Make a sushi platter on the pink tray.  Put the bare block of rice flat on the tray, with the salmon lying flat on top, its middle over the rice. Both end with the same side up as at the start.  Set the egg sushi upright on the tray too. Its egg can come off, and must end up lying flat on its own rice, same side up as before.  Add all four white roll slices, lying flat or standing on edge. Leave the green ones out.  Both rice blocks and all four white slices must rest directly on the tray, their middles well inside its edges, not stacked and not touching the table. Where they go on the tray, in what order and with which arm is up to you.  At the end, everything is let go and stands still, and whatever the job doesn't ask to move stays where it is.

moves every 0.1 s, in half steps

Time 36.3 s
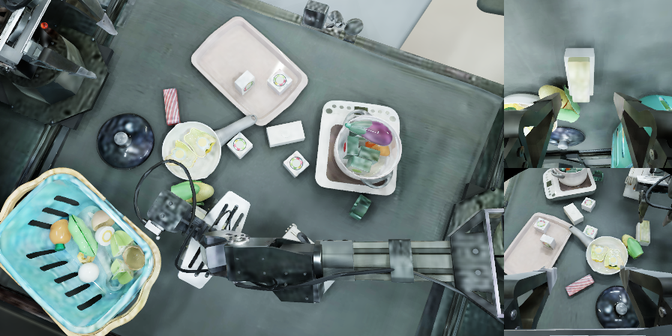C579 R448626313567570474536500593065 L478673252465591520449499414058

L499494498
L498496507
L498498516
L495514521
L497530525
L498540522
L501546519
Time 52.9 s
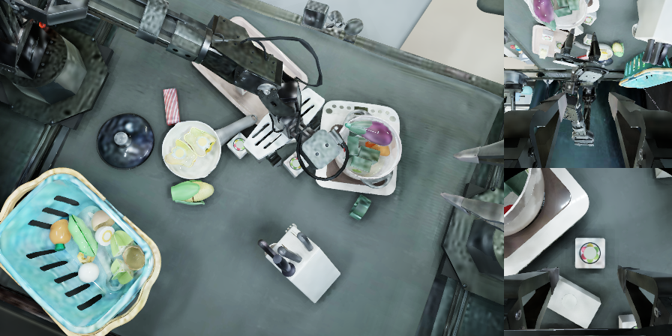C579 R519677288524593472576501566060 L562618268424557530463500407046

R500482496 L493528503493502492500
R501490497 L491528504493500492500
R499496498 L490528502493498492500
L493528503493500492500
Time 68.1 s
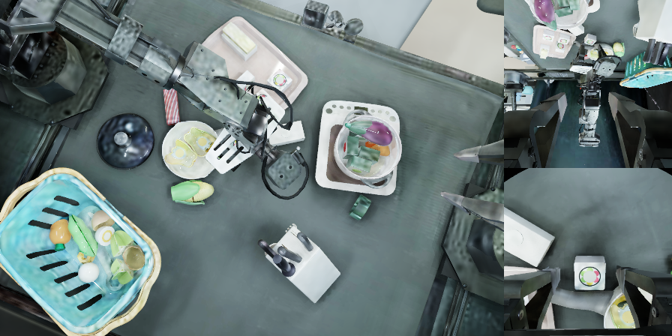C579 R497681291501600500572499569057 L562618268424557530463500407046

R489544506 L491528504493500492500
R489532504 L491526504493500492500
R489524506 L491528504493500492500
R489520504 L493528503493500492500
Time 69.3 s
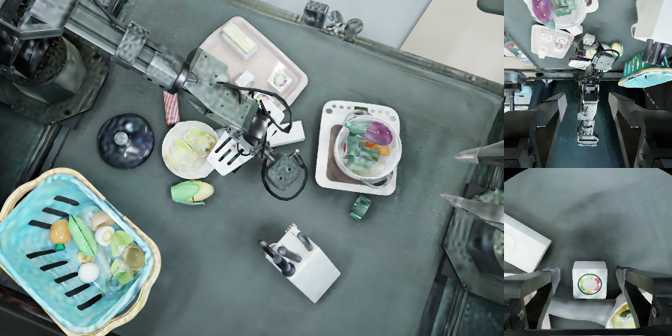C579 R497685291501600500572499569057 L562618267424557530464500407046

R489514504 L493528505492502490500
R491510504 L491528505493502492500
R493506505 L490528502493500492500
R497504503 L490528502493500492500
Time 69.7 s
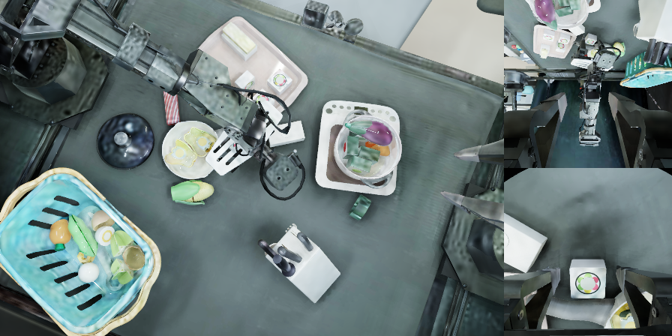C579 R495686292499600500572500569057 L562618268424557530463501407046

L492528501493500492500
L492530501492500490500
L492528501492500490500
L492528501492500490500
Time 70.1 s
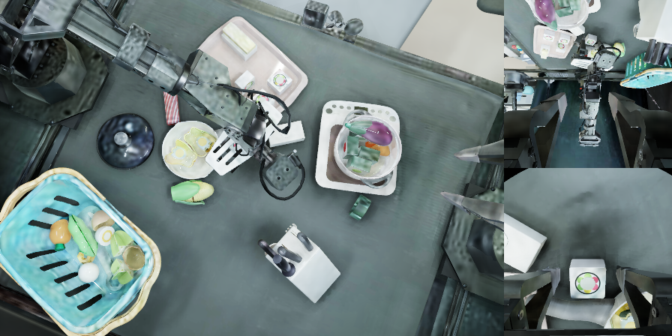C579 R495686292499600501572500569057 L562618268424557531463501407046

L490528502493500492500
L491528504493500492500
L491528504493500492500
L492528501493500492500
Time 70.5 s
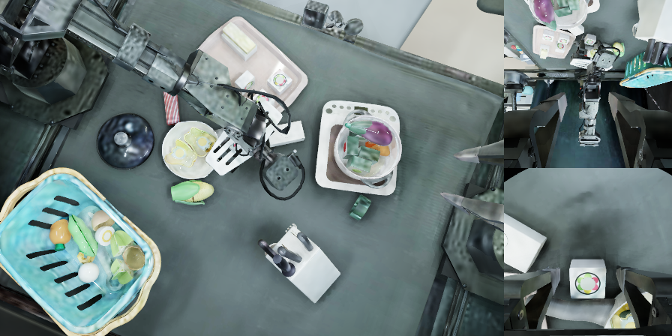C579 R495686292499600501572500569057 L562618268424557530463500407046

L493528503493500492500
L493528503493500492500
R500500500500500500460 L493528503493500492500
R498500501500500500460 L493528503492500490500
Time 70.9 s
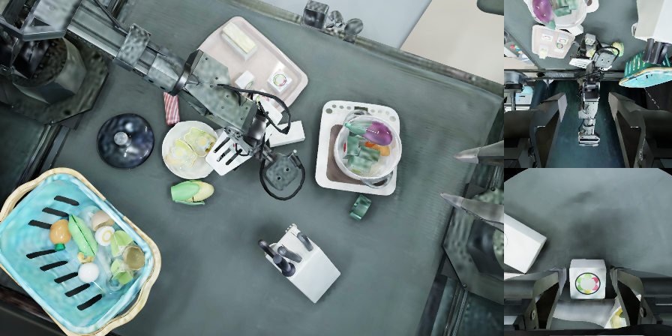C579 R495686292499600501572500569040 L562618267424557530464500407046

R500498500500500500460 L493528505494500489500
R500500500500500500465 L493528505495500491500
R498500501500500500465 L491528505493500492500
R498500501500500500465 L491528505493500492500
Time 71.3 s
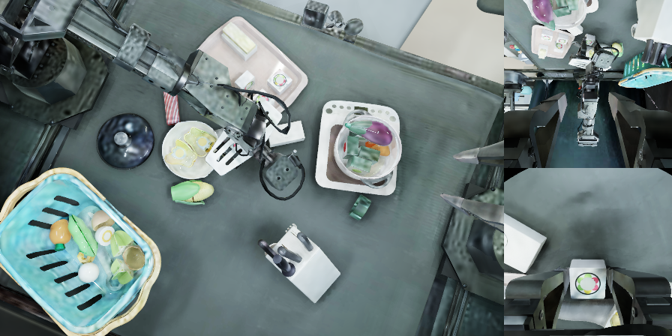C579 R495686292499600501572500569036 L562618267424557530464500407046

R505496492 L491528505493502492500
R508492482 L493528505492502490500
R509476484 L493528505492500490500
R507462485 L493528503493500492500
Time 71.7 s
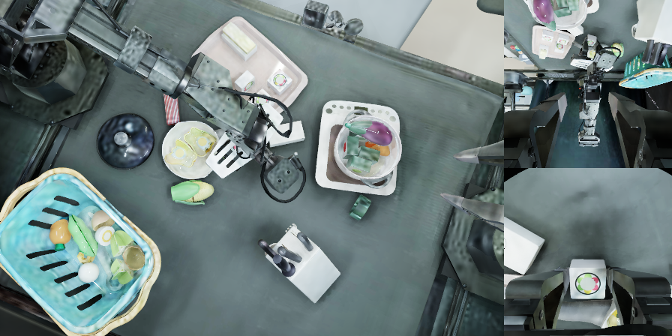C579 R495685290498600501572501569036 L562618267424557530464500407046

R510432492 L491528504493500492500
R509404495 L491528505493500492500
R515392499495500493490 L491528505493502492500
R515396505495500493490 L493528505493502492500
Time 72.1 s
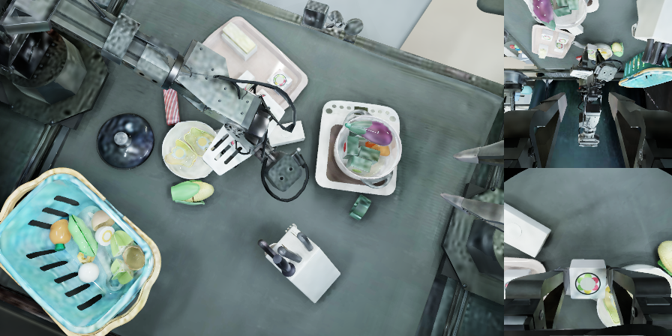C579 R495674290497600502572501569036 L562618268424557530464500407046

R524426540498500494490 L493528505494502489500
R532452578498498494490 L493530503492500490500
R544468622498496494490 L490528502493500492500
R550474648498494494490 L491528504493500492500
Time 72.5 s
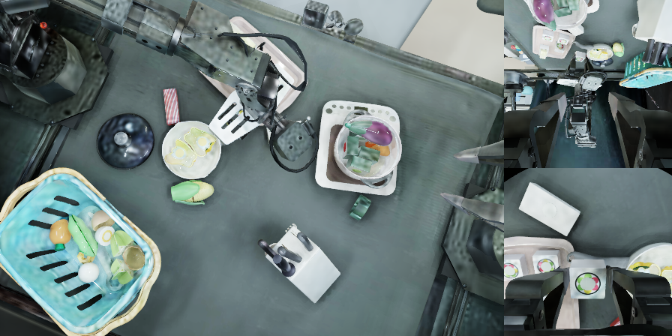C579 R499669304496600501573502569036 L562618268424557530463500407046

R547480658498494494490 L491528505493500492500
R548480655498494494490 L491528504493500492500
R541500624498496494490 L493528505492500490500
R532524595 L493528505492500490500
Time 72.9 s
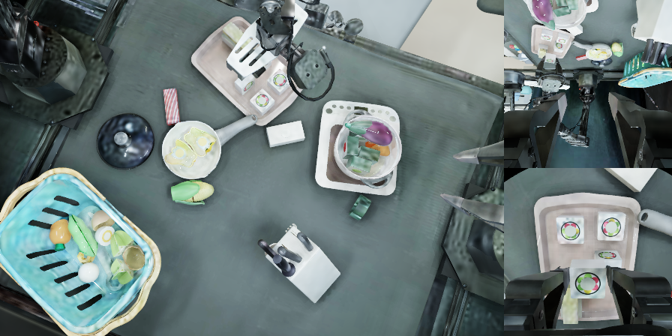C579 R505669330497600500570501571036 L562618267424557529464500407046

R522546552 L493528505493502492500
R517554523 L491526505493502492500
R509556507 L491528505495502491500
R503556503 L491528504493500492500
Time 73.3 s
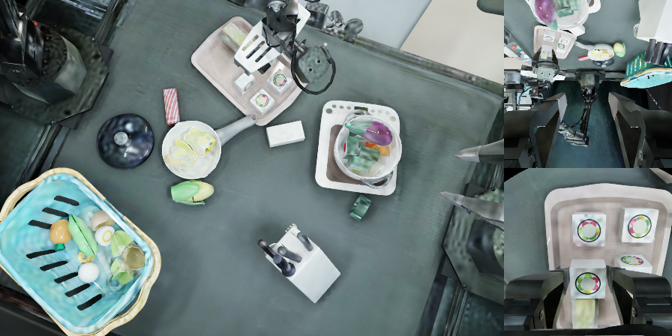C579 R508679334499600500570501571036 L562618268424557530463500407046

R501546502 L490528502493498492500
R501534502 L493528503492500490500
R501520502 L493530505492502490500
R501510502 L493528505492500490500
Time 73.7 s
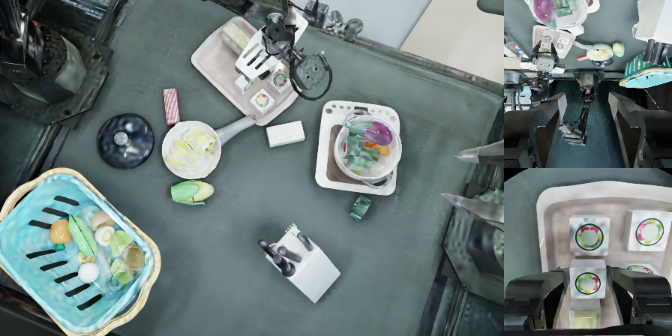C579 R508684334499600500570501571036 L562618268424557530464500407046

R501504502 L491528505493500492500
L491528505493500492500
L491528505493502492500
L493528505492502490500
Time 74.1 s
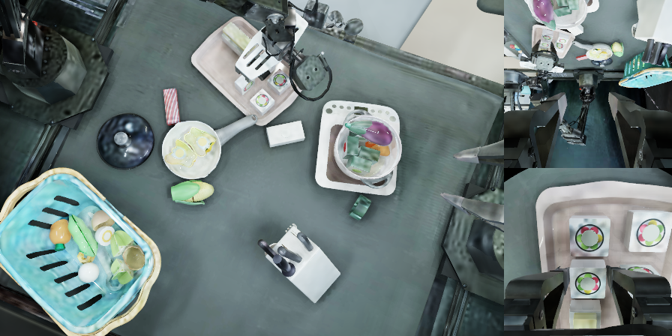C579 R508685334499600500570501571036 L562618268424557530464500407046

L493528505493502492500
L491528504493500492500
L491528504493500492500
L491528504493500492500
L493528503493500492500
L493528503493500492500
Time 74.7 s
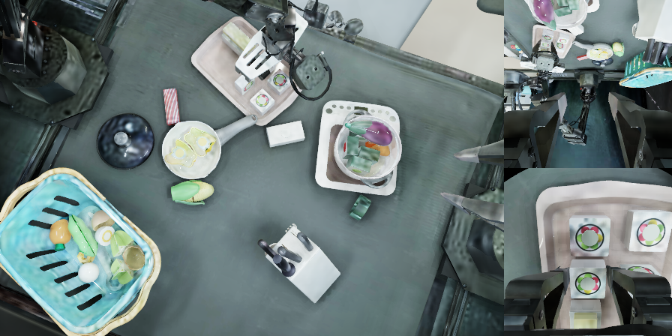C579 R508685334499600500571501571036 L562618268424557530464500407046

L493528503492500490500
L493528503492500490500
L493528503493500492500
L491528505495502491500
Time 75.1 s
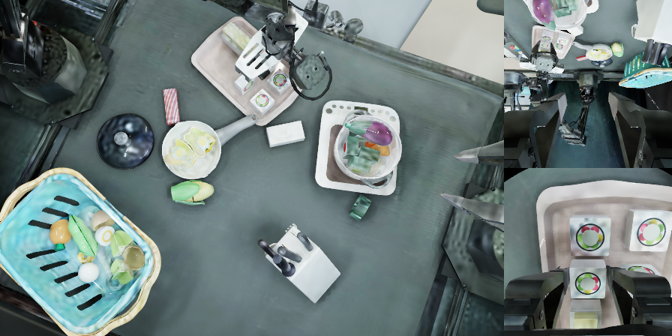C579 R508685334499600500571501571036 L562618268424557530463500407046

L491528505495500491500
L490528502493500492500
L491528504493500492500
L493530503492500490500
L493528503492500490500
R502500499502500499514 L493528505493500492500
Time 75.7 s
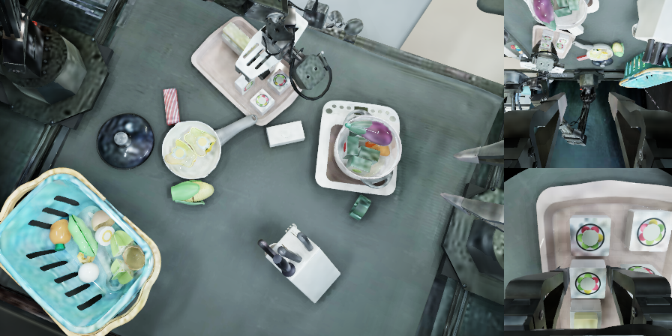C579 R508685334499600500571501571036 L562618267424557530464500407046

R502500499502500499511 L491528505493500492500
R502500499500500500509 L491528505493502492500
R499500498 L493530505492502490500
L493528505492500490500
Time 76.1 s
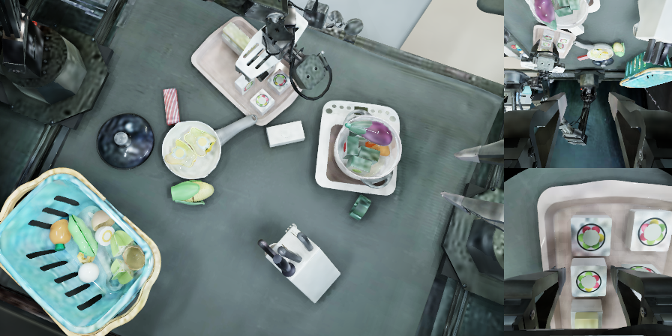C579 R508685334499600500571501571045 L562618268424557530464500407046

L491528504493500492500
R499484498 L491528504493500492500
R499470498 L491528505493502492500
R503440497 L491528505493502492500
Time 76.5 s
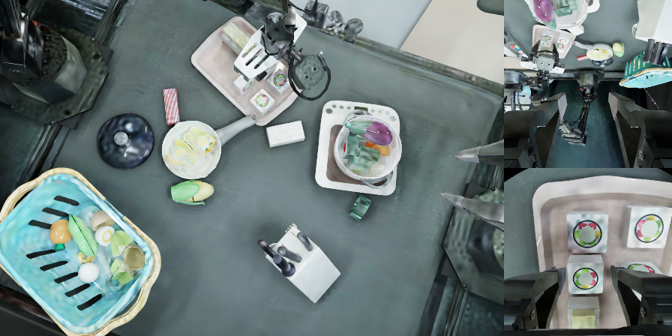C579 R506684334497600500571502571045 L562618268424557530463500407046

R511410496500498496500 L493528503493500492500
R519410478500482494505 L492528501492500490500
R523426464502468493505 L493530503492500490500
R529452431502446493510 L492528501492500490500
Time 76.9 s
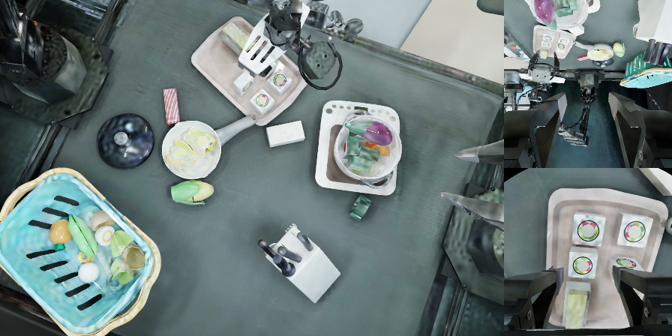C579 R508673331497600500558502582051 L562618268424557530463500407046

R536466409502430493508 L490528502493500492500
R541480394500422496506 L491526504493500492500
R538492391499418498500 L490528502493500492500
R537494400499424498500 L493528503493500492500
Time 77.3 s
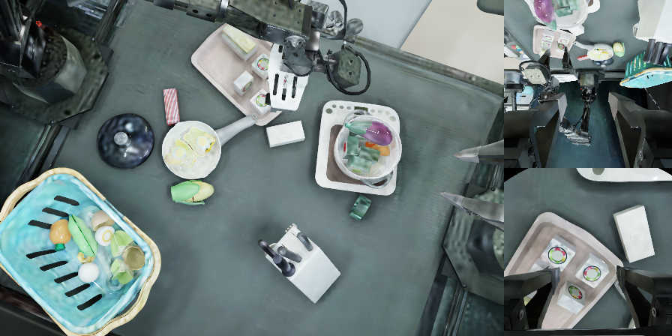C579 R513671316498600500516500599057 L562618268424557530463500407046

R534494410501432497500 L493528503493500492500
R524506435501454497500 L493528503493500492500
R518518457501472497500 L493528503493500492500
R511524479501488497500 L493528503494500489500
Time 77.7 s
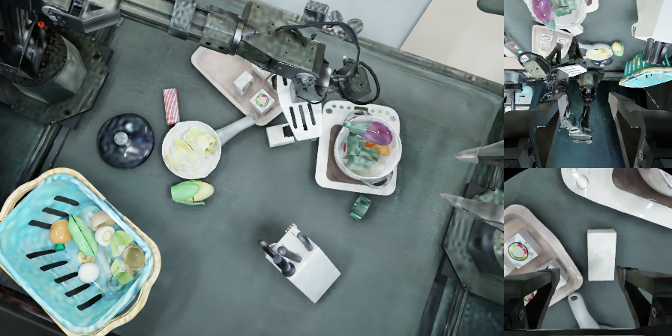C579 R517674304498600500481500598057 L562618267424557530464500407046

R509522490 L493528505494500489500
R506512493 L493528503493500492500
R502506495 L491528504493500492500
R500500496 L491528504493500492500
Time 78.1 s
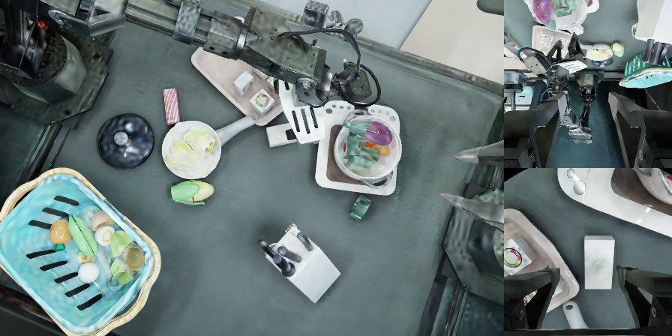C579 R519676303499600500480500598057 L562618267424557530464500407046

R499500496 L491528505493500492500
R499498496 L493528505493500492500
R499498496 L493528505493502492500
R499498496 L493530505492502490500
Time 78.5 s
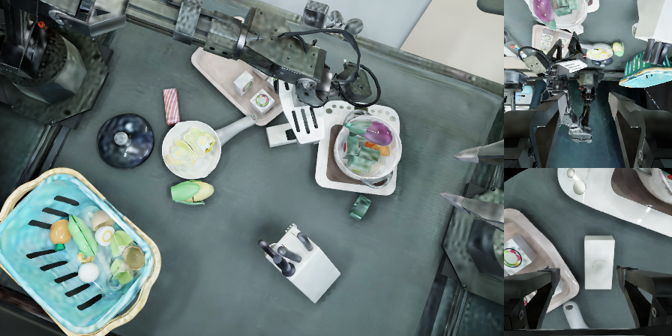C579 R519676303499600500480500598057 L562618268424557530463500407046

R499498496 L493530505494500489500
R499498496 L491528504493500492500
L491528504493500492500
L492528501492500490500
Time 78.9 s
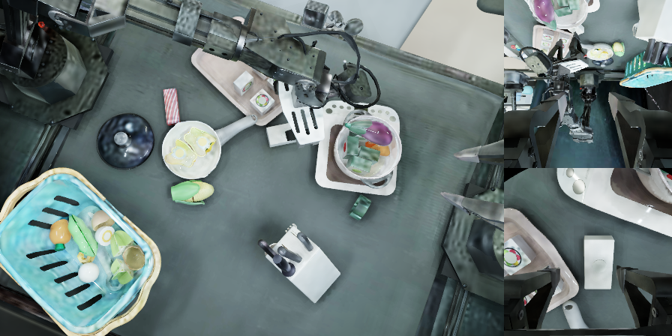C579 R518676303499600500480500598057 L562618268424557530463500407046

L493528503492500490500
L490530502493500492500
L490528502493500492500
L491528504493500492500
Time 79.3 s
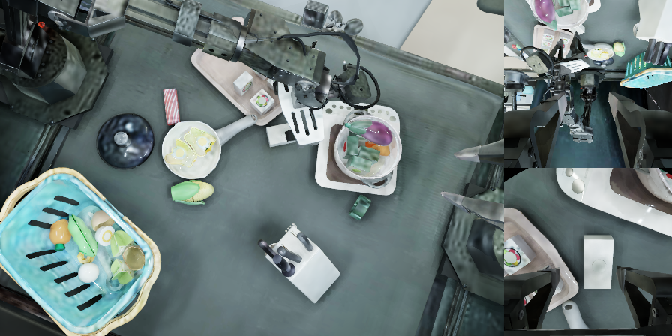C579 R518676303499600500480500598057 L562618268424557530463501407046

L493528503492500490500
L493528503492500490500
L493528503493500492500
L491528504493500492500
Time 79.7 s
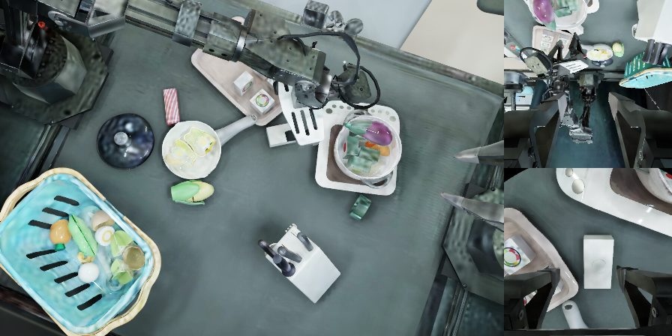C579 R518676303499600500480500598057 L562618267424557530464500407046

L491528505493500492500
L491528504493500492500
L493528505493502492500
L493528505494502489500
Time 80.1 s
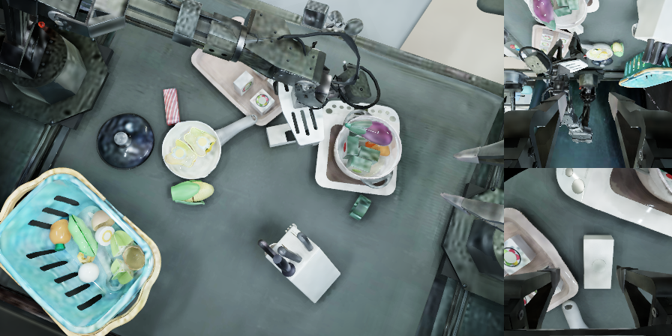C579 R518676303499600500480500598057 L562618267424557530464500407046

L493528505493500492500
L490528502493498492500
L491528504493500492500
L493528505492502490500
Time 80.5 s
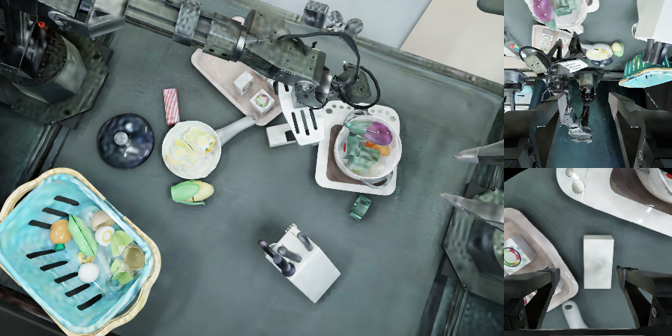C579 R518676303499600500480500598057 L562618268424557530464500407046

L493530505492502490500
L491528504493500492500
L490528502493500492500
L490528502493500492500
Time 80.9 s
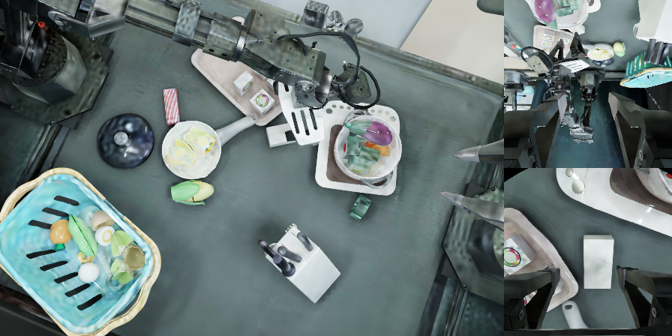C579 R518676303499600500480500598057 L562618268424557531463501407046

R502496499 L492528501493500492500
R500490500 L492528501493500492500
R497492493 L493528503492500490500
R496492484 L492528501493500492500
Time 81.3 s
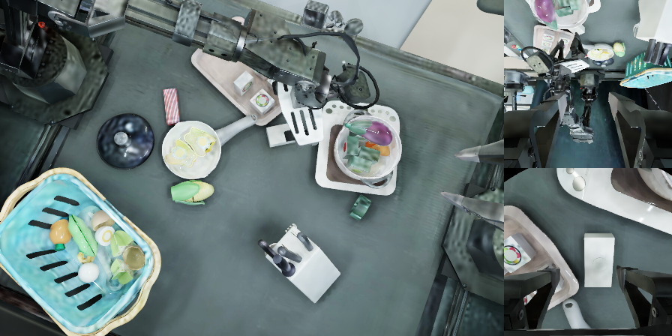C579 R518676303498600501480499598057 L562618268424557531463501407046

R496506478 L490530502493500492500
R493522475 L490528502493500492500
R494536485 L493528503492500490500
R496544491 L492530501492500490500
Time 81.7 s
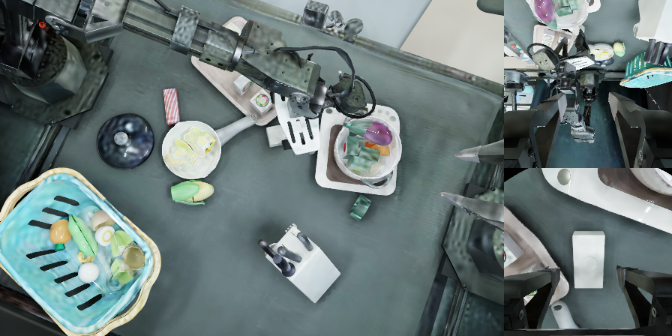C579 R517679300500600500480500598058 L562618268424557531463501407046

R499544496 L493528503492500490500
R497542499 L491528504493500492500
R496534500 L490528502493500492500
R496526500 L491528504493500492500
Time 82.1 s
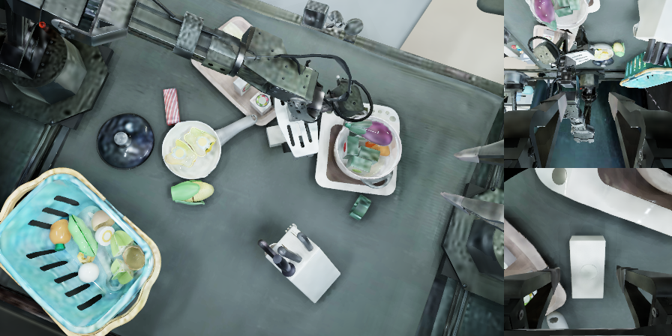C579 R518683299501600500480500598058 L562618268424557530463501407046

R496520500 L493528503493500492500
R496518500 L493528503492500490500
R496516500 L493528503493500492500
R496516500 L491528505493500492500
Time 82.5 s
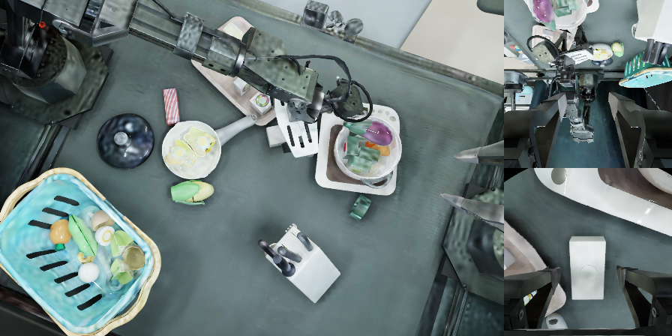C579 R518683299501600500480500598058 L562618267424557530464500407046

R496516500 L491528505493500492500
R496516500 L493528505492502490500
R496514500 L493530505492502490500
R496514500 L493528505492500490500
